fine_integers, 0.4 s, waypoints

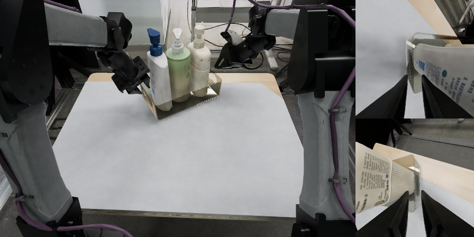R 553 -112 105, 33 58 -75, 47 -79 -40, 24. L 434 142 103, 33 -27 -91, 48 -78 40, 25. Camera -77 -2 543, 66 5 -75, 4 -100 -3
55317,-11177,10459,-24701,-5132,-6385,2366,43388,14179,10319,26466,7835,3435,2548

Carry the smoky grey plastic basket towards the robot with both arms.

57366,-8661,6398,-24705,-4953,-6187,2400,44786,13528,5847,26463,7842,3422,2442
